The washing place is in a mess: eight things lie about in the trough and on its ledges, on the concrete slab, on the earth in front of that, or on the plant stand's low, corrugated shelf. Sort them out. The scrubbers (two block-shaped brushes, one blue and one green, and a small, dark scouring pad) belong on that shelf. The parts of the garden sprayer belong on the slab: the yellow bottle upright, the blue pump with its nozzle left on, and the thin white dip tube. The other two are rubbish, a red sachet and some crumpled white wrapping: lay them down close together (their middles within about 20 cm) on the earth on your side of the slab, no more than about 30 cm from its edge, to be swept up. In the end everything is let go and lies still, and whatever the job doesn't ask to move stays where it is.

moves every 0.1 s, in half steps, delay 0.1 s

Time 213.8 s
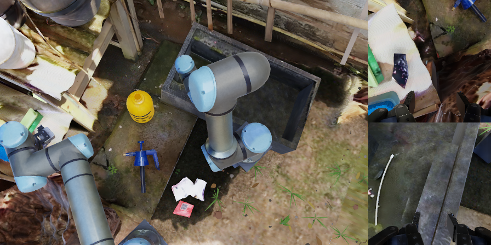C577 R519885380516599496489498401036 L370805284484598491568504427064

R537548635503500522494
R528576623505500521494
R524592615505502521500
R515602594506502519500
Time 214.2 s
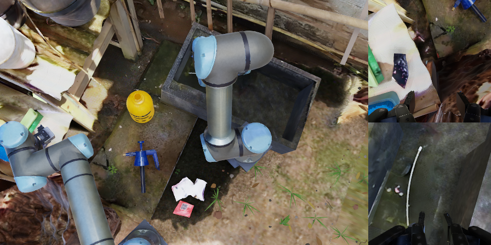C577 R524896404503600499489499401029 L370805284484598491568504427064

R510600580506502519500
R505578551505502514500
R502558534503502510500
R500528513
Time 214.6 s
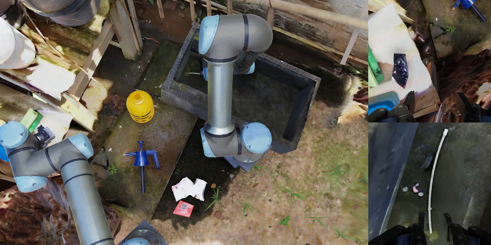C577 R526911416493600502487501401029 L370805284484598491568504427064

R499514504
hold
hold
R498520499
R498536499
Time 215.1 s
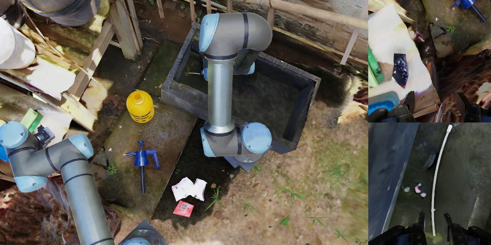C577 R526913416493600502487501401029 L370805284484598491568504427064

R496568499
R493586500
R493580500
R496556499
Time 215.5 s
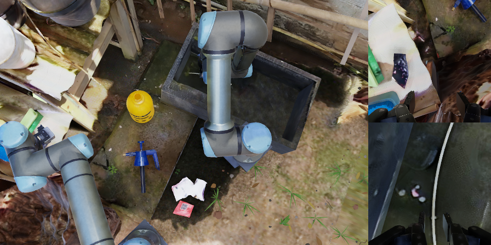C577 R525927417493600502487501401029 L370805284484598491568504427064

R497526500
R498512499
hold
hold
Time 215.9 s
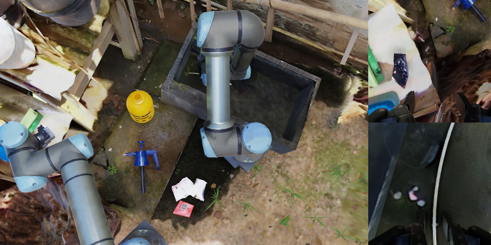C577 R525930417492600502487501401029 L370805284484598491568504427064

hold
R500504497
R500504497
hold
R500504500
R500506500
R500504500
